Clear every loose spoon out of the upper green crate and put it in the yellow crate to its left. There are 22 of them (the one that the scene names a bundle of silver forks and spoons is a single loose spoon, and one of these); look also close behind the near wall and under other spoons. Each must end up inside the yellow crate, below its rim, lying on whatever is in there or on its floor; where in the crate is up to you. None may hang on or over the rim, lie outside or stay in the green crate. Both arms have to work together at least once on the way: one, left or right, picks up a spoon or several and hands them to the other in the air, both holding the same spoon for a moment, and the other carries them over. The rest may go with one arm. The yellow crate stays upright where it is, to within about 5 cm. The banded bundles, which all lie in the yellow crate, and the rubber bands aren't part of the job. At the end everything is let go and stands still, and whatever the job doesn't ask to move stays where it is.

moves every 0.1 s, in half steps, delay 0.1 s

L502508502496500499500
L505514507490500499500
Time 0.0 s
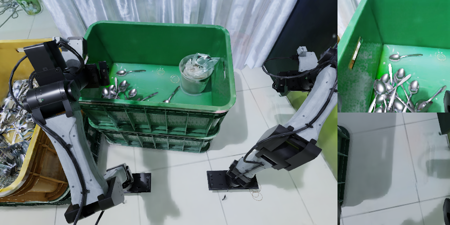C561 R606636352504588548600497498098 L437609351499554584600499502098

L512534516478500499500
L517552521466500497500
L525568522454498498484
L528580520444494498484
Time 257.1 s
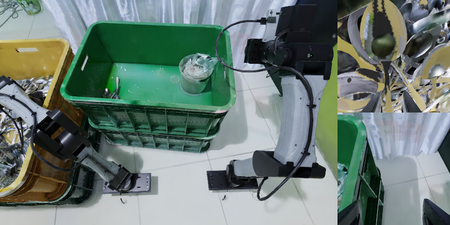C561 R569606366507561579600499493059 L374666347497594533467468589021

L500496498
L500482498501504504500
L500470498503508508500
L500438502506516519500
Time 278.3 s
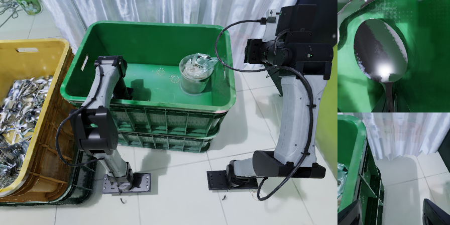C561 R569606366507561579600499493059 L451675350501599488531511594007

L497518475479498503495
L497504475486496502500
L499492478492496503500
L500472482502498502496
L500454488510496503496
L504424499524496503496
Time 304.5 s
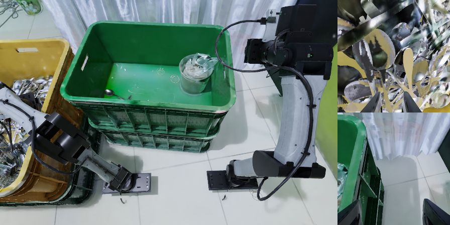C561 R569606366507561579600499493059 L368659344490591539475459588022

L531352512509522538500
L555338513509524542500
L573330516510526544500
L597344515509526542500
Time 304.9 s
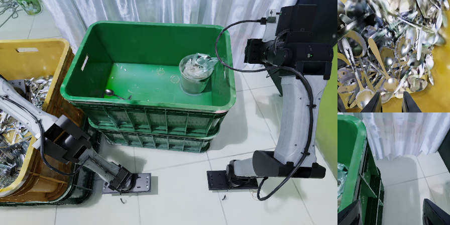C561 R569606366507561579600499493059 L370638346477586546490451587022

L610362511507524539500
L626390511503524535500
L636408512502522533500
L642434513500520528500
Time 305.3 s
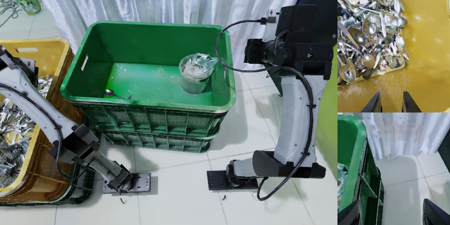C561 R569606366507561579600499493059 L388618351469579553513448584022

L644450513499518524500
L637484515495516520500
L629512519490514515500
L611552527484510512500
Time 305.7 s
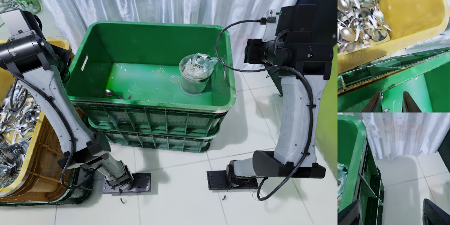C561 R569606366507561579600499493059 L415613355471577556533453582022

L594568539484508514500
L577586543484506514500
L566588549488506513500
L552594545490504511500
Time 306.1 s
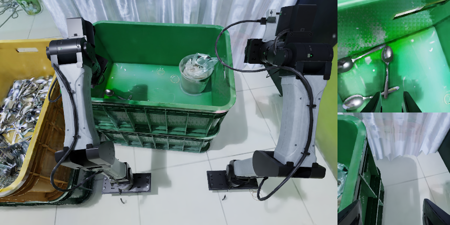C561 R569606366507561579600499493059 L434630359475586544544469584022

L543598542491506509500
L525594538493506507500
L511588536493506505500
L502574533495504505500
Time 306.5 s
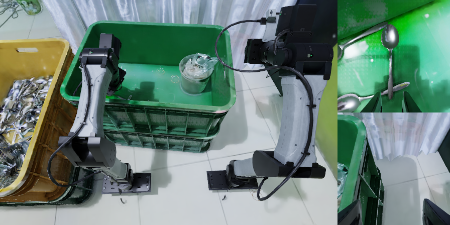C561 R569606366507561579600499493059 L441649362475591533549482586022

L500566530497506504500
L500546526499506504500
L501532522502508502500
L503512521504508503500
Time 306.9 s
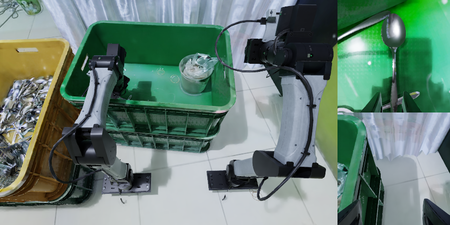C561 R569606366507561579600499493059 L441661364475593528549487586022

L502504516504506503500
L502500512
L503500510
L503500510
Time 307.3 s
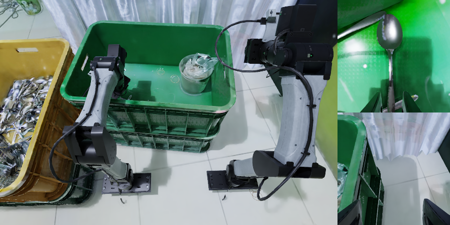C561 R569606366507561579600499493059 L442662365475592529550487585022

L503500508
L503500508
L501500506
hold
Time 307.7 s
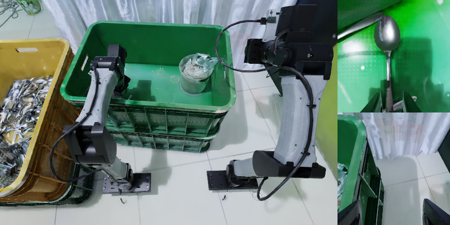C561 R569606366507561579600499493059 L442662366475592530551487585022

hold
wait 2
L496516501494500501500
L492534503488498502500
L489552505480498501500
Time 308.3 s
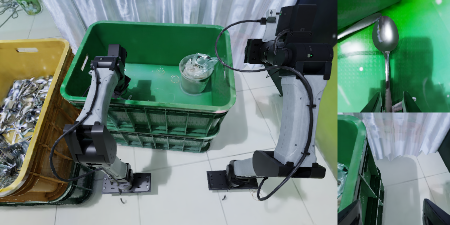C561 R569606366507561579600499493059 L442663366475592529552488585022

L487562504478498501500
L488554500480498501500
L486544498484498502500
L488534496486498500500
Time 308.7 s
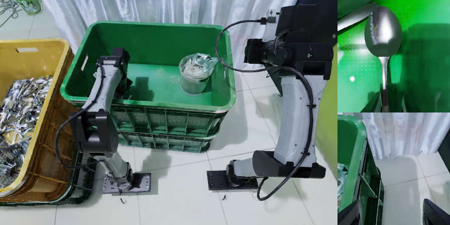C561 R569606366507561579600499493059 L441672368474595519552497585022

L488530496488498500500
L489526494490498501500
L493522495490498501500
L493522495490498501500
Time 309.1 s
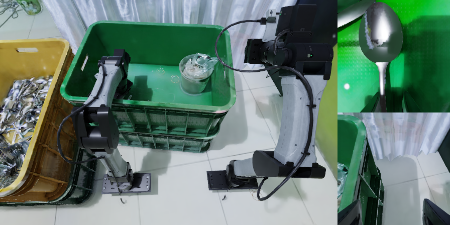C561 R569606366507561579600499493059 L440675368474595516553500585022

L493522495490498501500
L493524493490498501478
L493524493490498501478
L493522489490496501493
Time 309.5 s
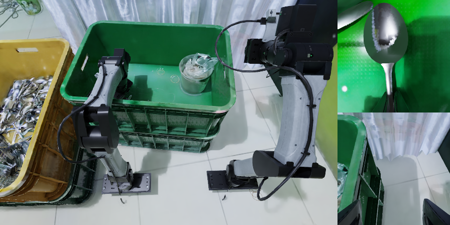C561 R569606366507561579600499493059 L440675369474595516553500585006

L494520487490496499495
L496508487494496499495
L496496487498498498495
L498476486506498499495
L500458486512498498495
L504426486525498497495
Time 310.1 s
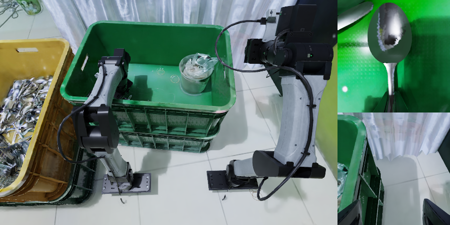C561 R569606366507561579600499493059 L440675369473595517553500585006

L508398489535498497495
L509384491539498495495
L511382495541498495495
L510396499535496495495
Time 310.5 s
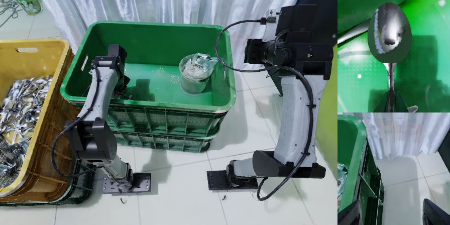C561 R569606366507561579600499493059 L440663368474592531553487584006

L508412497529498496495
L506436497521496497495
L505454495515498496495
L505466493511498495495
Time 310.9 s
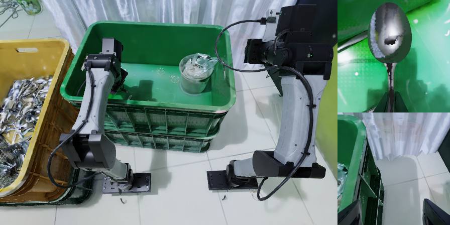C561 R569606366507561579600499493059 L441652368474587541553477582006

L503470492508498497495
L503472492508498497495
L503472492508498497495
L503472494508498497495
L503472494508498497495
L503474494508498497495
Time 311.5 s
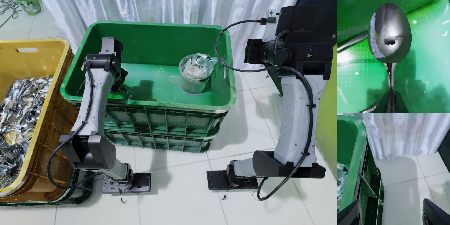C561 R569606366507561579600499493059 L441651368475587542552476582006

L505484497506498497495
L504496499
L504502501
L502504502
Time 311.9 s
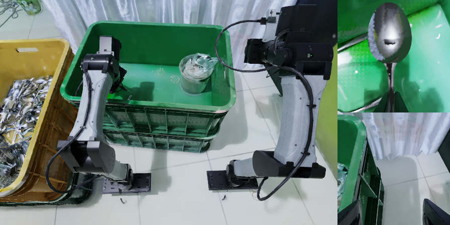C561 R569606366507561579600499493059 L441648367475585545551472581006

L502504502
L502504502
L502504502
L500504502
L500504502
L500504502
L500504502
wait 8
L500486500502500502495
L502472498506502503495
L503436492513504506495
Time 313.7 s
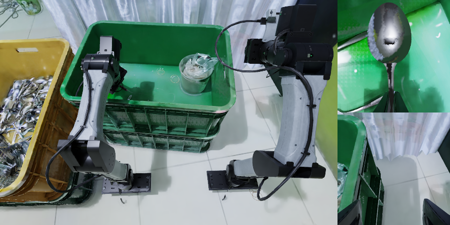C561 R569606366507561579600499493059 L442648367475586545551472581006

L502404484519504509495
L486368472524504513495
L467348459528502518495
L426354452525498522495
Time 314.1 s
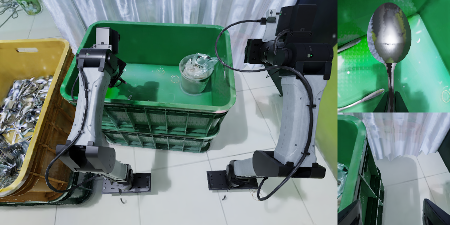C561 R569606366507561579600499493059 L443634368476580555554464576006

L392370447521494523495
L360398449513488522495
L359418457509492519495
L363436467506496517495
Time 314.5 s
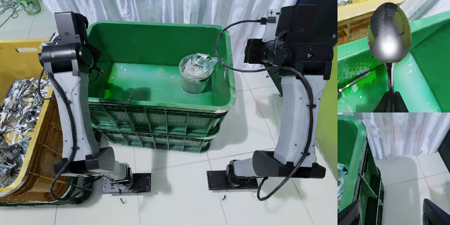C561 R569606366507561579600499493059 L424612362463568564551457575006

L364452478502498516495
L363466483500500514495
L363472485500500512495
L364500490497502508495
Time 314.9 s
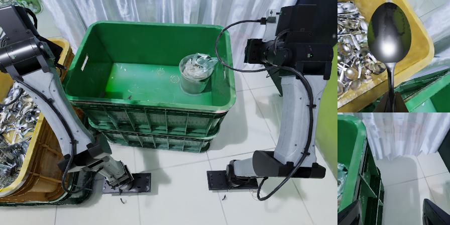C561 R569606366507561579600499493059 L398604357452562562546458578006

L368524494494504503495
L394572506483506494495
L412600520478508487495
L446624529474510482495
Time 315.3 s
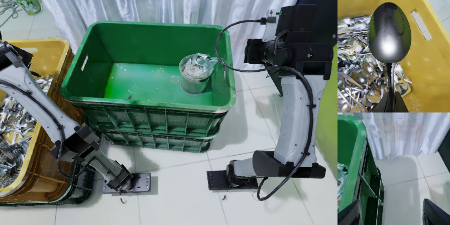C561 R569606366507561579600499493059 L376612355450568554541463584006

L459640531471508478495
L473648523469504478495
L479646523470504480495
L490636517472504482495
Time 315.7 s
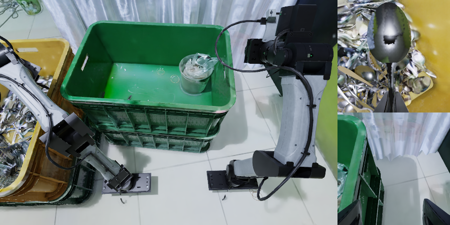C561 R569606366507561579600499493059 L371636359464584541538473588006

L492622515474502484495
L494598511479502489495
L495584507481502491495
L496562501486500496495
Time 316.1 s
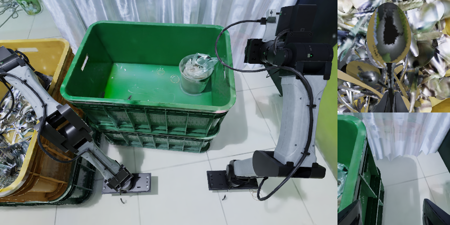C561 R569606366507561579600499493059 L371658360476593528536482592006

L494546501488500496495
L496526499494500499495
L496514501
L496506499
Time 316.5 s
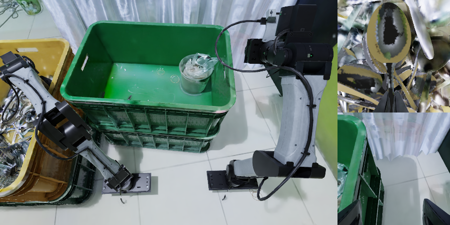C561 R569606366507561579600499493059 L371663360478594524536485592006

L498504498
L498506498
L498506498
L498504498
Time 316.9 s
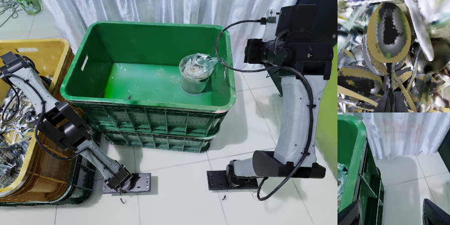C561 R569606366507561579600499493059 L370664361477594524536485592006

hold
hold
hold
L502502500498502500517
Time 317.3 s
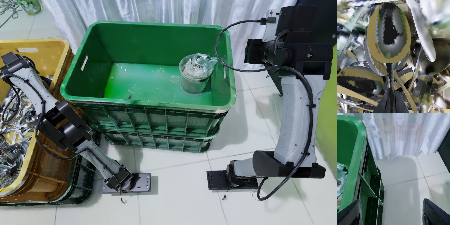C561 R569606366507561579600499493059 L370664360477594524536485592006

L502502500498502500517
L502502500498502500513
hold
hold
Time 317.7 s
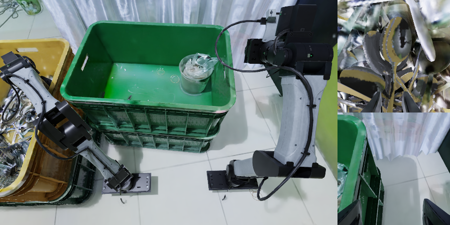C561 R569606366507561579600499493059 L370664360477594524536486592021

hold
L500486498504502503500
L500470500505504505500
L500436498513510510500
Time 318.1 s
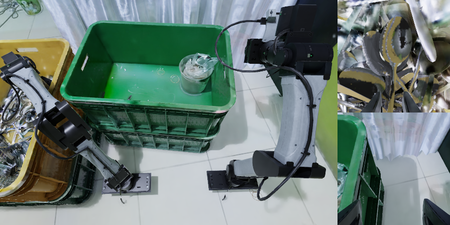C561 R569606366507561579600499493059 L370664360477594523537486592021

L498400498520514515500
L499356490527522522500
L503324478533526527500
L525310467532532531500
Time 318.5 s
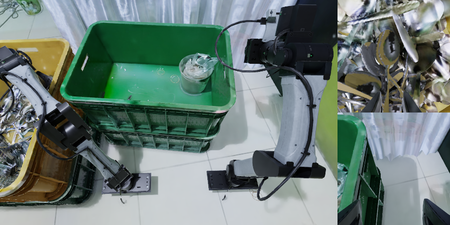C561 R569606366507561579600499493059 L369654362472591531545484588021

L551310463528538530500
L595336468521544527500
L621360474515548524500
L649396476505550521500
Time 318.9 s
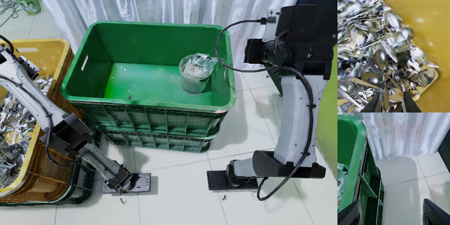C561 R569606366507561579600499493059 L373627358464580548561482577021

L666410484503552521500
L672434483500554518500
L668450480498552518500
L660486479488552516500
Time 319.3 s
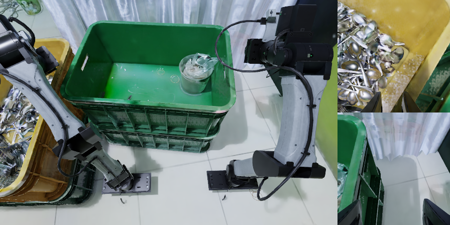C561 R569606366507561579600499493059 L399615358471576558582489556021

L653514484482552514500
L631552489474550511500
L610574493468548510500
L590594494466546510500
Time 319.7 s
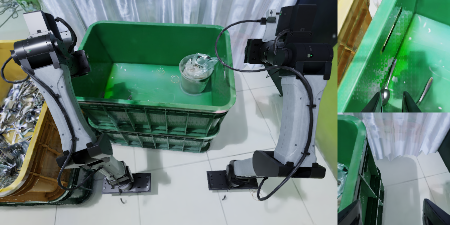C561 R569606366507561579600499493059 L428622357488584552597499525021

L581600499468546510500
L571606498471546508500
L565604497475546509500
L551596493481542507500
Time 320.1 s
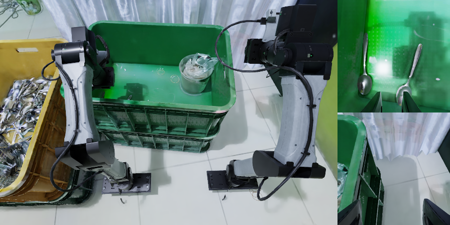C561 R569606366507561579600499493059 L441643355496595531600504498021

L540588489485540506500
L523568491492532503500
L515554492496528501500
L511532495502522500500
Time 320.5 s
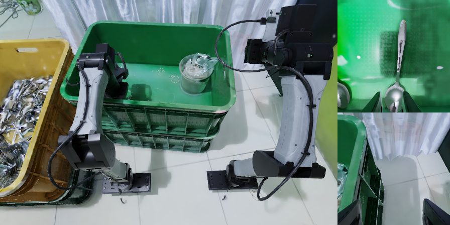C561 R569606366507561579600499493059 L446658352499598518598505480021

L508520497504516501500
L506502499506510499500
L506492499508506497500
L504488499508504497500
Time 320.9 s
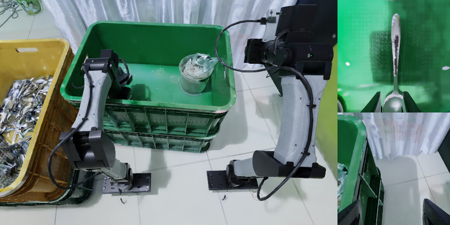C561 R569606366507561579600499493059 L446664352499599515596505472021

L505488497506502497500
L505486495506500497500
L505488495506500497500
L503488494
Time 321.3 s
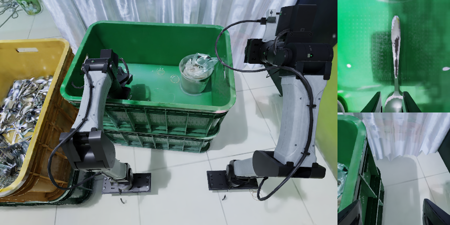C561 R569606366507561579600499493059 L446663352499599517596506471021

L503494496
hold
L504502501
hold
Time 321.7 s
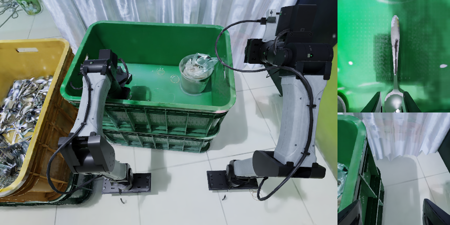C561 R569606366507561579600499493059 L447662352499598519596506471021

hold
hold
hold
hold
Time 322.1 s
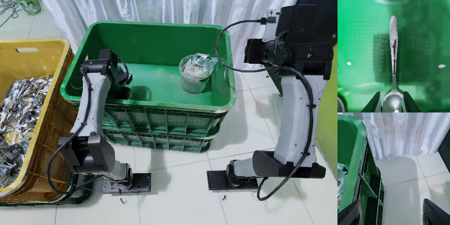C561 R569606366507561579600499493059 L447662352500598519596506471021

L500520502492500501500
L500536502484500500500
L498556500476498501500
L498568498472498500500
L499562496474500500500
L498550498478500501500
